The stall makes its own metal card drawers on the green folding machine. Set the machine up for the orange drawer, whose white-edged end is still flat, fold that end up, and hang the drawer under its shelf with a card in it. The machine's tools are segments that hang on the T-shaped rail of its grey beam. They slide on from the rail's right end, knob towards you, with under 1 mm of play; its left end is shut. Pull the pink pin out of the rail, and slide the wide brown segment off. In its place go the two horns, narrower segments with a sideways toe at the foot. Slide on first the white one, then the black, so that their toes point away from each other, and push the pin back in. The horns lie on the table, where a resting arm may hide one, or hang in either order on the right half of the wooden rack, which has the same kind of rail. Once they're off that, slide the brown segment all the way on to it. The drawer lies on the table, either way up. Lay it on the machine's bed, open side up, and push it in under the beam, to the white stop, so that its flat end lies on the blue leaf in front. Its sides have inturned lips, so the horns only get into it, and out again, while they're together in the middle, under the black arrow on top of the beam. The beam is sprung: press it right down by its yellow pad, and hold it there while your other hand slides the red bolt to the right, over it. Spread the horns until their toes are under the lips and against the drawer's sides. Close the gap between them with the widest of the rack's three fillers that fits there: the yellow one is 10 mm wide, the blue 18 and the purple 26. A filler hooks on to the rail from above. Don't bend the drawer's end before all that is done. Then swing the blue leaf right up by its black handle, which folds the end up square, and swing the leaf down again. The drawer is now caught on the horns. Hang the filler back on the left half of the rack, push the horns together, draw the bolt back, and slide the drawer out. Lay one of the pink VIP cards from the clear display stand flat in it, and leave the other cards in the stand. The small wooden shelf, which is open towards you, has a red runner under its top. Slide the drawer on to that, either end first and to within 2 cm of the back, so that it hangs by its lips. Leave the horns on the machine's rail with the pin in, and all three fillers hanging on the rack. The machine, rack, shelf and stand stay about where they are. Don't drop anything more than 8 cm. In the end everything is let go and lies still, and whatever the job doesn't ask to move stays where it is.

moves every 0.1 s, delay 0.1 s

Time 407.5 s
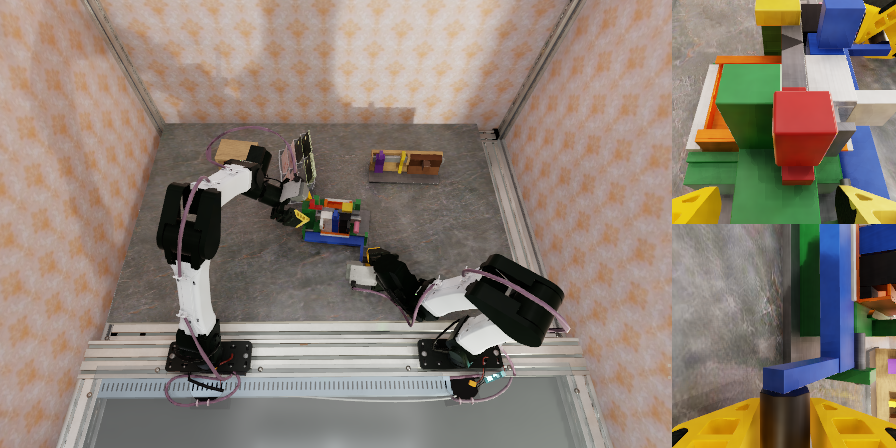C561 R527730355464556574505422562023 L485720385584554493490502400056

L500501499499500500460
L500501499499500500464
L500501499500500500473
L500501499500500500473
L500501499500500500473
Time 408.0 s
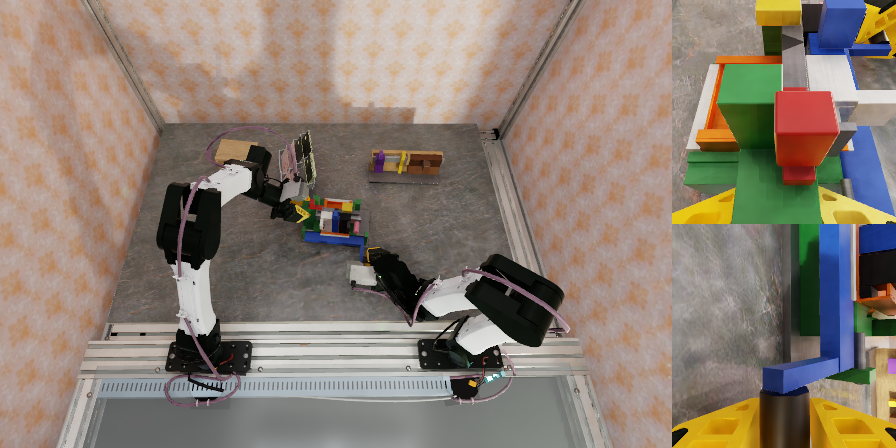C561 R527730355464556574505422562023 L485720385584554493491502400028

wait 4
R504504497496500497500 L500502500
R508507495493499494500 L500504500
R509506493489499495500 L500505500
R509504490487499496500 L500507499
R507499489484499497500 L500507499
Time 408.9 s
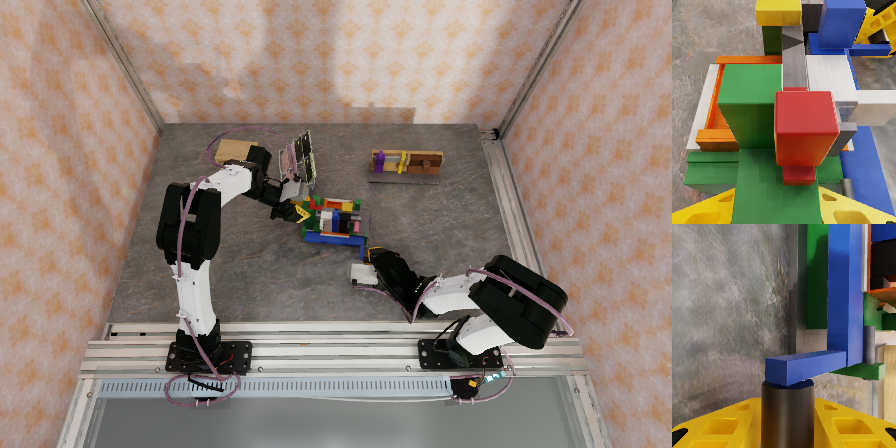C561 R529730355466561571503425566023 L485720384584554493491502400028

R507499487482499498500 L500507499
R507495487480500499500 L500507499
R506491487479500500500 L500507499
R505487489477501501500 L500506499
R505484490476501502500 L500506499
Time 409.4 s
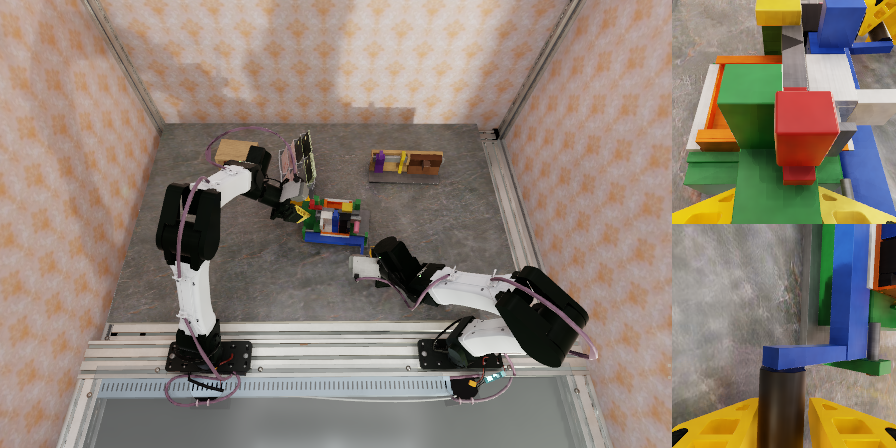C561 R529728353465576555502442581023 L485720384584554494491502400028

R505482491474501503500 L500506499
R505481492472501503500 L500506499
R505479498471501503500 L500506499
R504480501470500503500 L500506499
R504484506472500503500 L500506499
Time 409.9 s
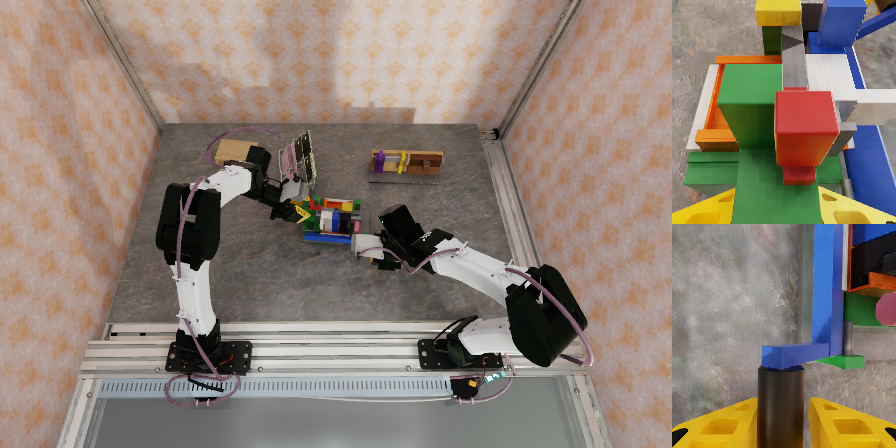C561 R530719357461588526507475596023 L485720384584554494491502400028

R503484510476500503500 L500506499
R504489512481500502500 L500506499
R503493510483500501500 L500506499
R500495512489499502500 L500506499
R497495516495499502500 L500506499
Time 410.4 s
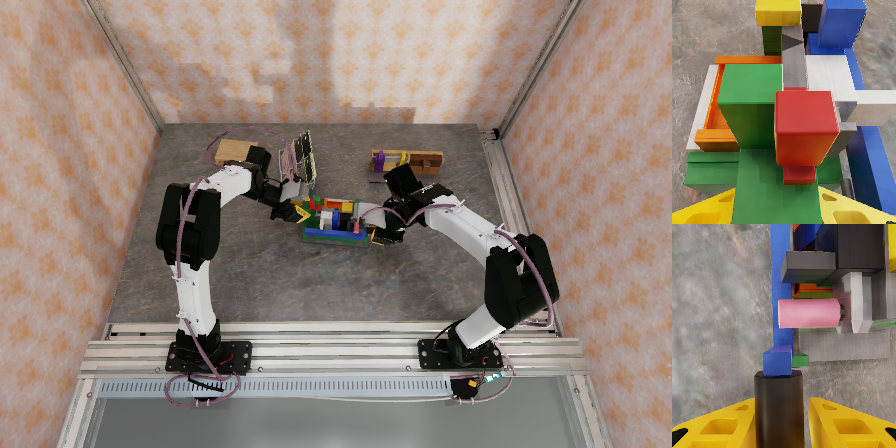C561 R530714367459590513511491599023 L485720384584554494491502400028

R497497509497499502500 L500506499
R498497502498498502500 L500506499
R498497502 L500506499
R499497502 L500506499
R499497502 L500506499
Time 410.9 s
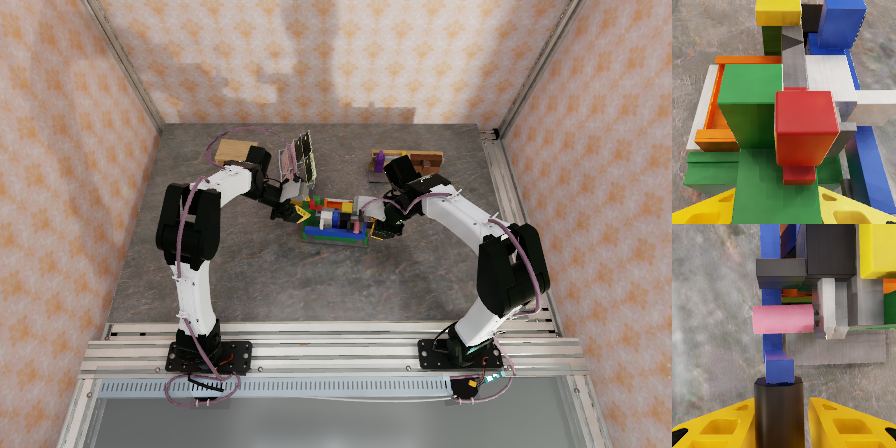C561 R530714368458590510510494599023 L485720384584554494491502400028

R499497502 L500506499
R499497502 L500506499
R499497502 L500506499
R499497502 L500506499
R499497502 L500506499
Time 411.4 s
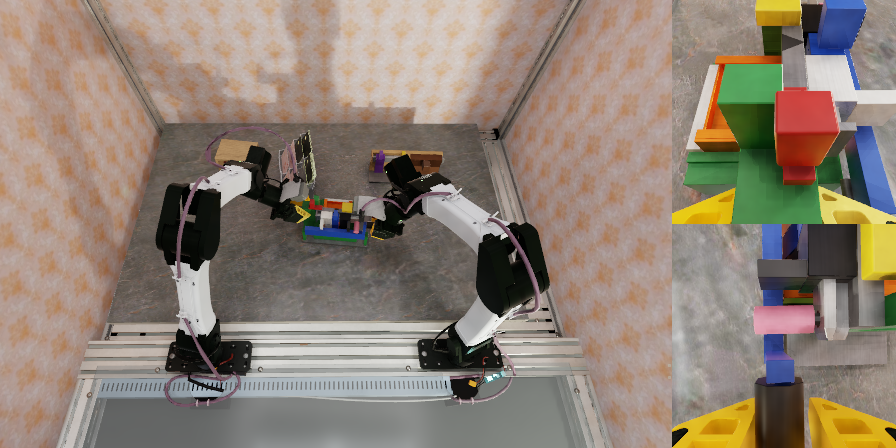C561 R530714368458590509509494599023 L485720384584554494491502400028

R499498502 L500506499
R499498502 L500506499
R499498502 L500506499
R499498502 L500506499
R499498502 L500506499
R499498502 L500506499
R499498502 L500506499
R499499502 L500506499
R499499502 L500506499
R499499502 L500506499
R500495504506501500500 L500506499
R500491505511502500500 L500506499
R500490504517503500500 L500506499
R500489502523505500500 L500506499
R498491497528506499500 L500506499
R498495493531507499500 L500506499
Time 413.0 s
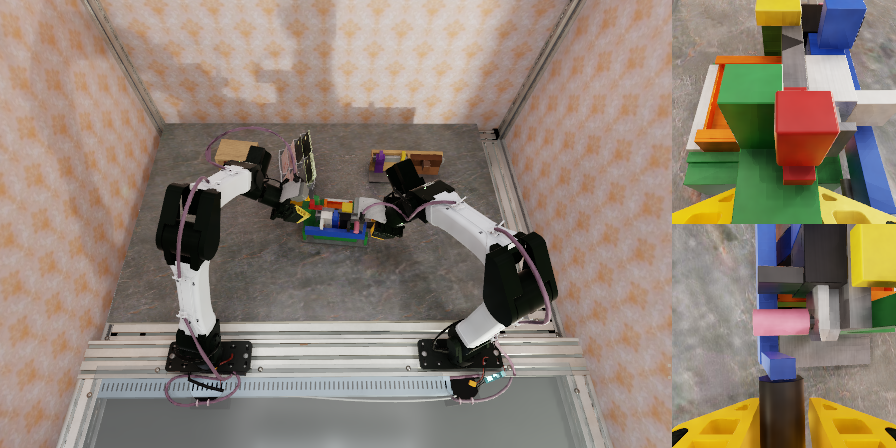C561 R529711368457587524511478597023 L485720384584554494491502400028

R499503487530507498500 L500506499
R501511482527507497500 L500506499
R503519481524507497500 L500506499
R503523479521506497500 L500506499
R504526480519505497500 L500506499
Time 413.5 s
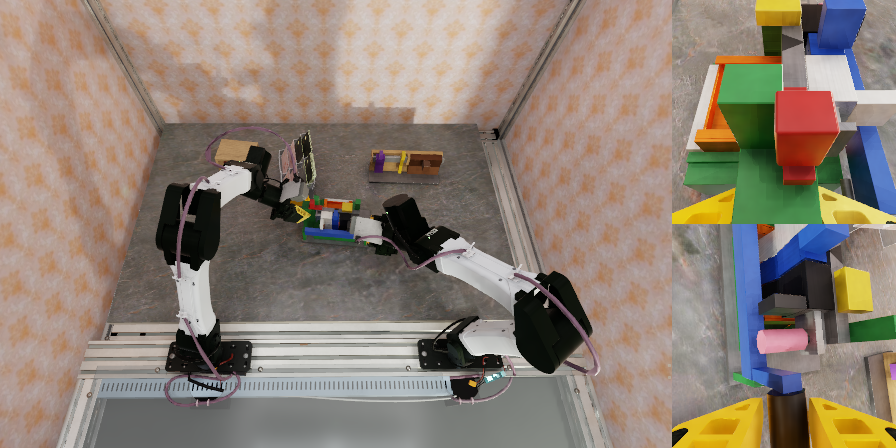C561 R526710363457570557514442581023 L485720384584554494491502400028

R506528481518505497500 L500506499
R508531484516504495500 L500506499
R509532485515504494500 L500506499
R510529489515504494500 L500506499
R510531489513504494500 L500506499
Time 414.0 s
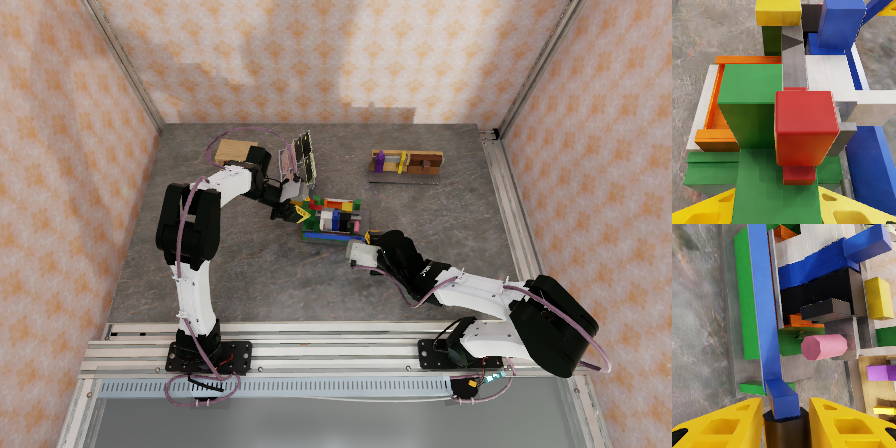C561 R525717359458555573516426565023 L485720384584554494491502400028

R512532489511503493500 L500506499
R513530489509502492500 L500506499
R514533486503500490500 L500506499
R515537482497499488500 L500506499
R516533482496499489500 L500506499
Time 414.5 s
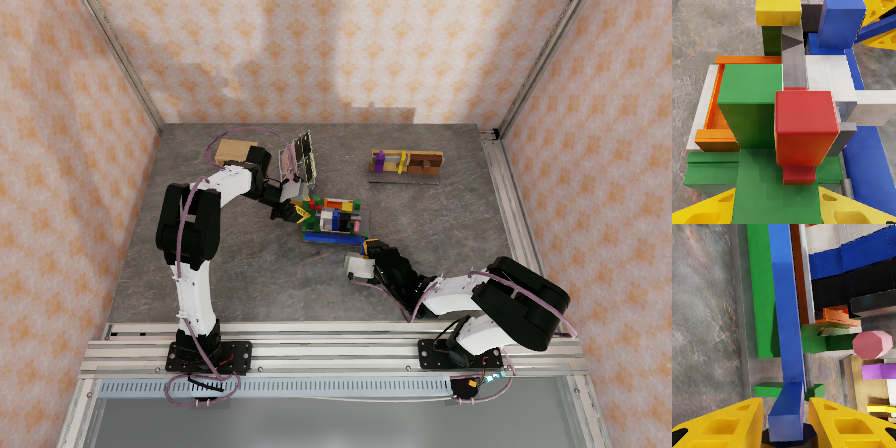C561 R524724358460548578513419557023 L485720384584554494491502400028

R516529482495499490500 L500506499
R516527482495499490500 L500506499
R516527482495500490500 L500506499
R516527482495500490500 L500506499
R516527482495500490500 L500506499
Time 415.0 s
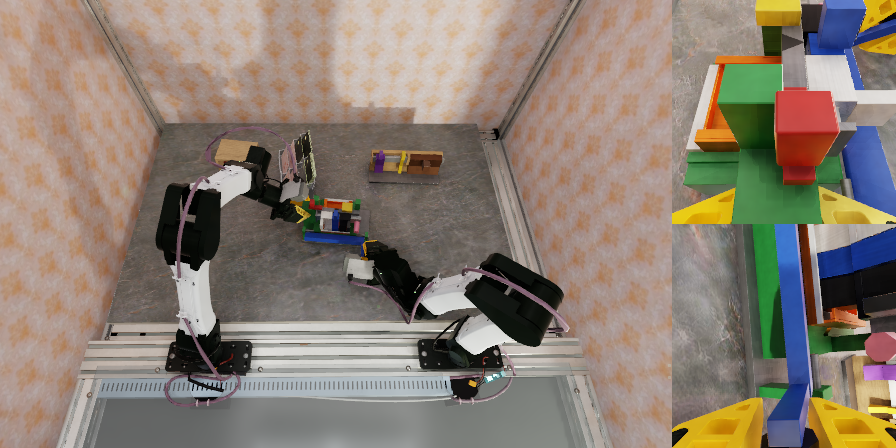C561 R524725357461548579512418556023 L485720384584554494491502400028

R516526484494500491500 L500506499
R513522488495500492500 L500506499
R509513494496500495500 L500506499
R506508497498500496500 L500506499
R504506498498500497500 L500506499
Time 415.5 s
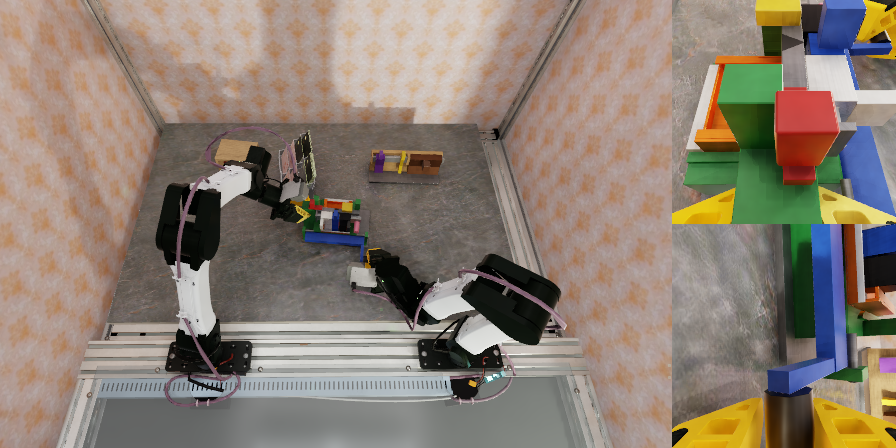C561 R527730354463553576507420559023 L485720384584554494491502400028

R504505498 L500506499
R503504498 L500506499
R503504498 L500506499
R503504499 L500506499
R502503499 L500506499
R502503499 L500506499
R502503499 L500506499
R502503499 L500506499
R502503499 L500506499
R502503499 L500506499
R502502499 L500506499
R501502499 L500506499
R501503498 L500506499
R501502498 L500506499
R501502499499500499515 L500505499
R502502499499500499515 L500505499
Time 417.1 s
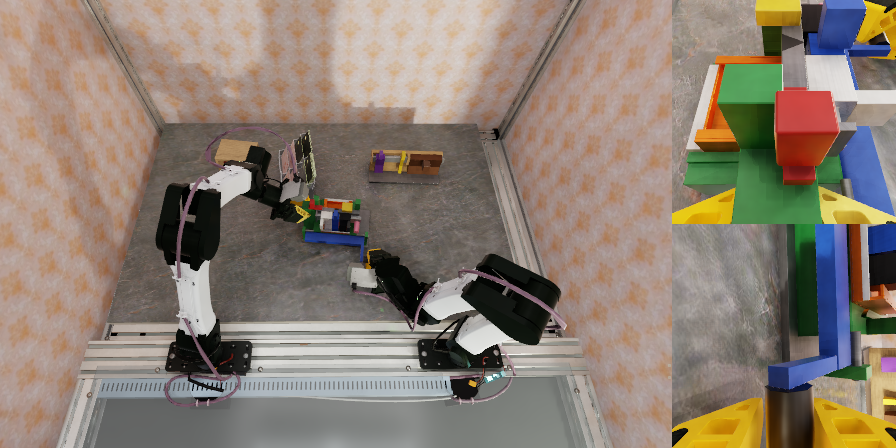C561 R528731353464554576506420560030 L485720384584554494491502400028

R503502496496500498509 L500504499
R503500493494500498500 L500504499
R505496491494501498500 L500503499
R505493491494502499500 L500502500
R506490489497502501500
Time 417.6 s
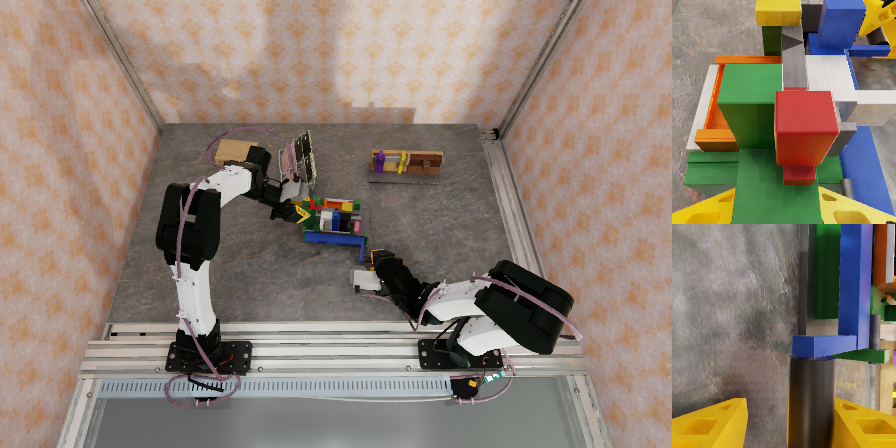C561 R531731351468560573502423564039 L485720384584554494491502400028

R505487487499502502500 L500501500
R497482491502500505500
R491479495505499508500 L500500500
R490483500504499508500
R489484503504499509500 L500499501
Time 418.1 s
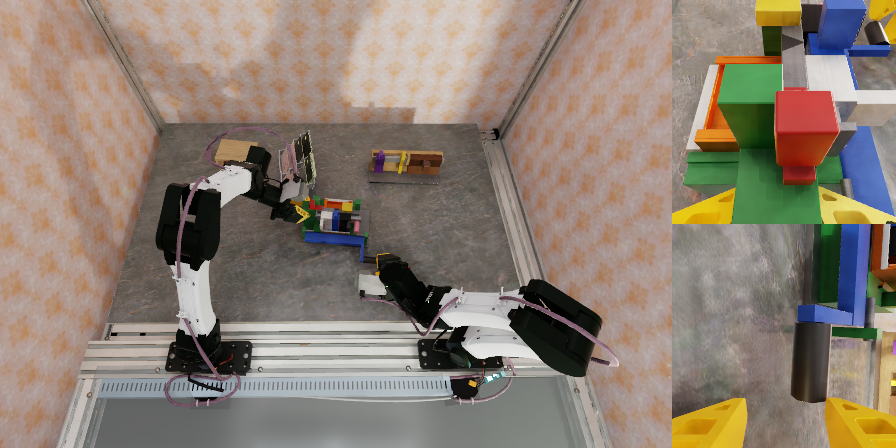C561 R533729347469561572500424565039 L485720384584554494491502400028

R489484504504500509500
R488484505504500509500 L500499500
R488483505504500509500 L500499500500501500525
R484478508506500511500 L500499500500501500525
R483476509506500512500 L500499500500501500521
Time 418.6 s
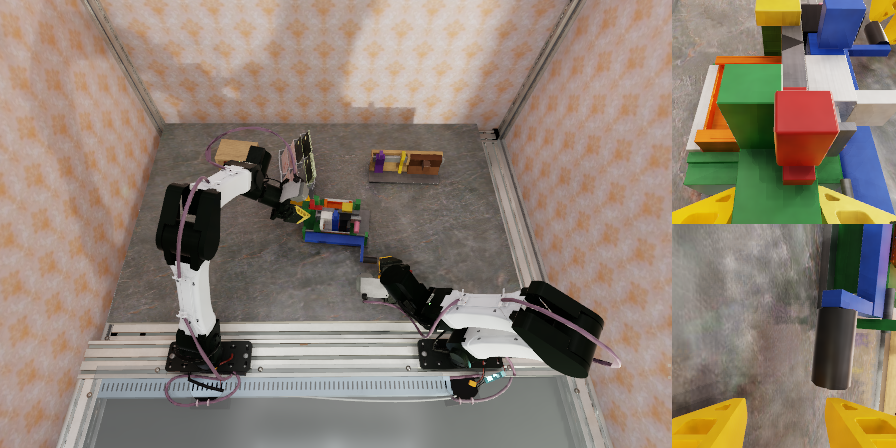C561 R535731345470564571498425566039 L485720384584554494491503400051

R483477509506500512500
R484477510506500511500
R485479509506500510500
R487482508505500508500
R491486506504500506500 L500499502
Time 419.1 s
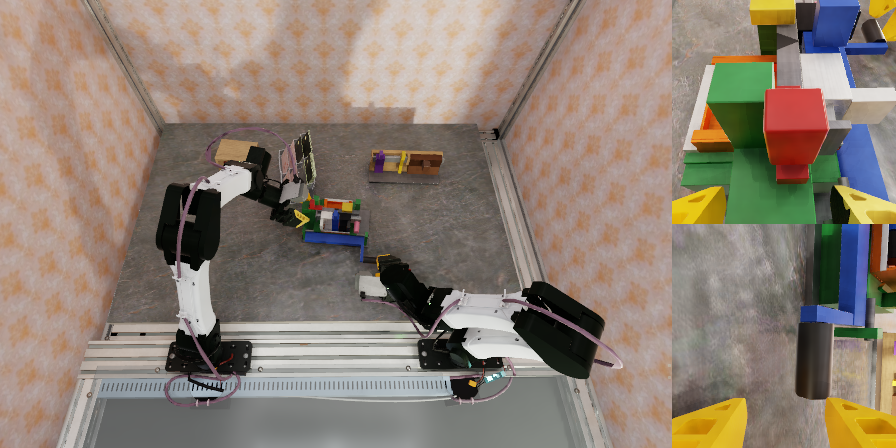C561 R532727347466560573503423564039 L485720384584554493490502401051

R495491504503500504500 L500498502
R498496502 L500498502
hold
hold
R502503499
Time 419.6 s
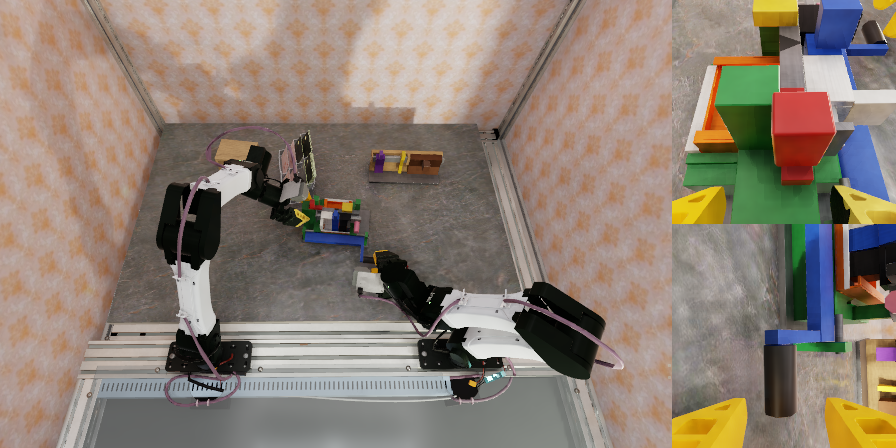C561 R531724348464556575506422562039 L485719384584554493490502401051

R502503499
R502503499
R502503499
R501503499
R501503499
R501502499
R502502499
R505500498498502497500 L493495500
R509498496496504496500 L485491499499501499500
R506488499495510501500 L480487503501498499500
R502478504495517507500 L476486507502495499500
R498476508494524512500 L476484510505487499500
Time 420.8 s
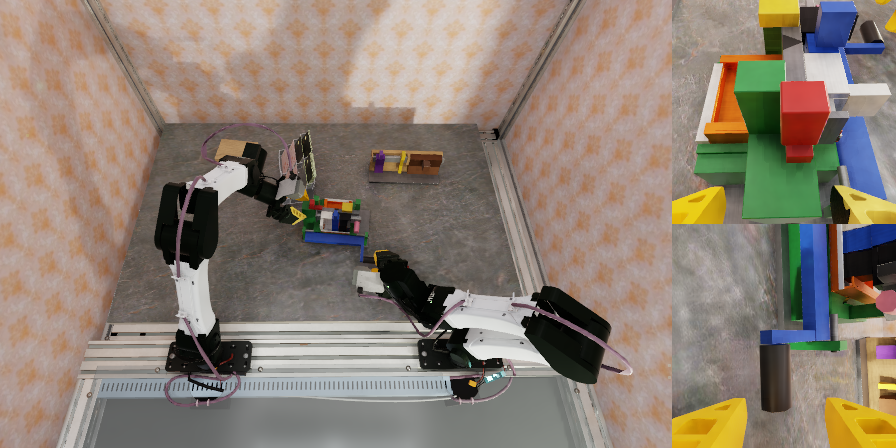C561 R529720348465556575512423563039 L480718386584554495492502400051

R497479510493528514500 L478478513508481499500
R498484511491530514500 L478472507508474500500
R499488512491530513500 L477466508509469500500
R499489511491530513495 L474467505507466500500
R499489510491530514495 L472471504504464500500
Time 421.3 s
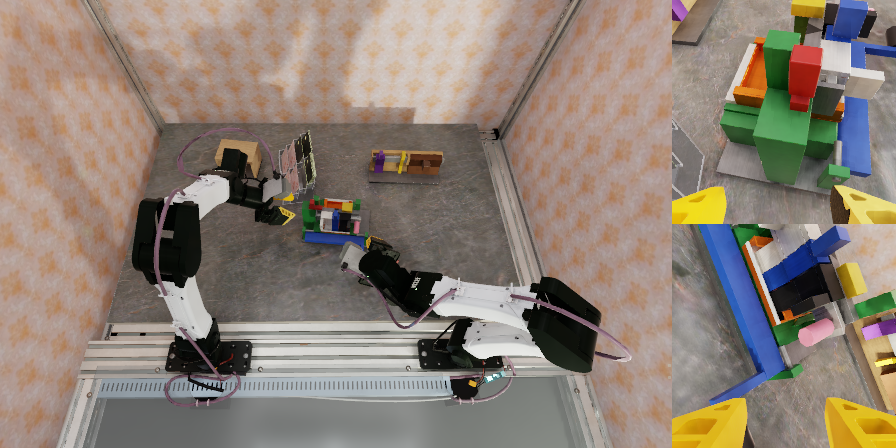C561 R522710352474555579548436560037 L471712383582555517519503402051

R499491509491530514500 L470475502503463501494
R500492509491530513500 L469477501502462501494
R500494508491530513500 L469477500502462501495
R500494508491530512500 L469477499503462501500
R501495508492530512500 L469478499503462501500
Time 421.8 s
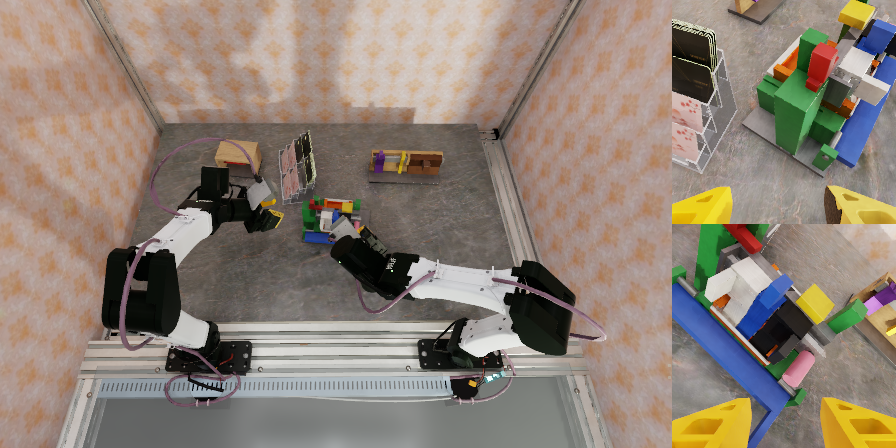C561 R515703356484558580579459546035 L461706377567558545556501417044

R501496508492530512500 L469479497504462501500
R502497508492530511494 L472483495502466501500
R503498508492530511494 L475488492501470501500
R502501508491530511500 L482488494502477500500
R501503508490529512500 L487489494503483500500
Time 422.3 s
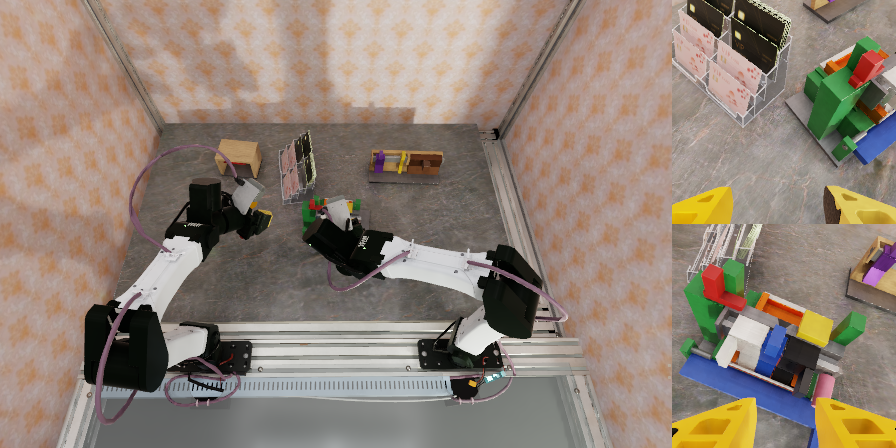C561 R507698359493563577597485520029 L453700372547560565580501441044

R498506510491526511500 L491491497504488500500
R496508510491523511500 L492493500504491500500
R498516514494517508500 L493496501504493500500
R499522517497512506500 L494496501504495500500
R511525512498508498500 L495496501504495500500
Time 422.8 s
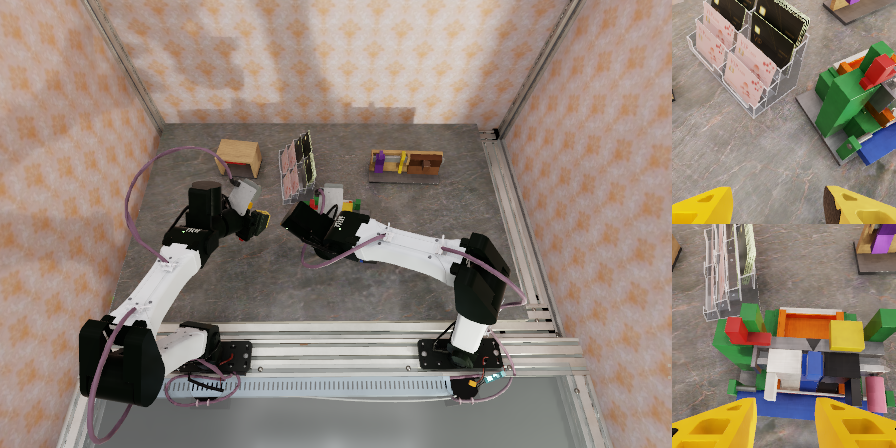C561 R500698364497567574600507498029 L452699371543561567584501446044

R517521509499506493500 L496495501505496500500
R518518504498504491500 L497494502505496500500
R516516503498503491500 L498492503505498500500
R515515503499503491500 L499492505505499499500
R515515503499503491500 L500494504504500499500
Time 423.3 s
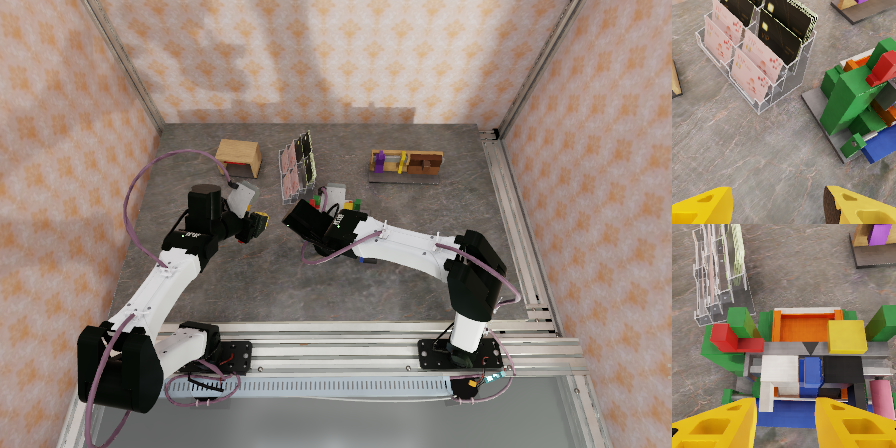C561 R500700365498567574600508495029 L451699371540560570586502449044

R515515503499503491500 L500497503
R514515502499503492500 L500498502
R513513502499503492500
R510508501499502494500
R508503500500501496500
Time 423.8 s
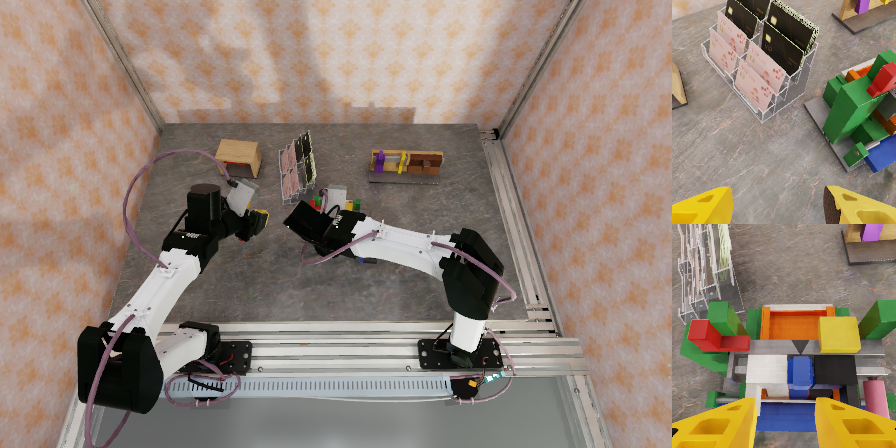C561 R502703366503568573600503493029 L451698371540558571586503449044

R506500499
R504500499
R502498499
R501498499
R500498499
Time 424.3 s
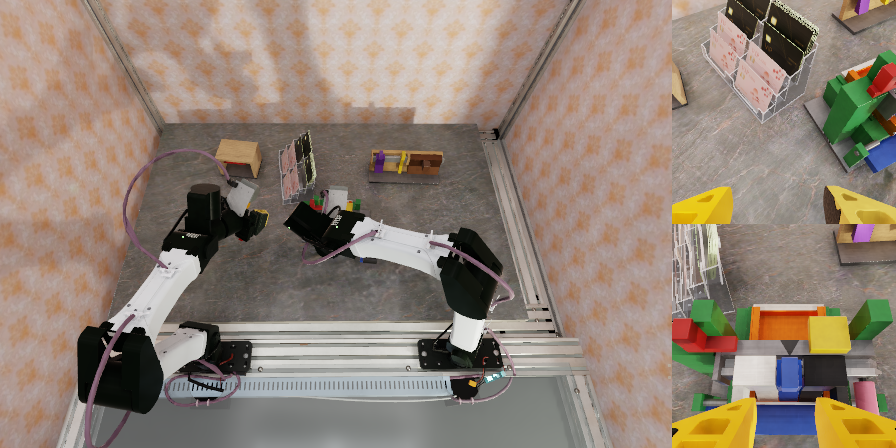C561 R504704366505568573600501493029 L451698371540558571586503449044

R500498500
R500498500
R500498500
hold
R499498500
R499498500
R500498500
R500499505505501500494
R500500511509502501494
R499499511509501501500
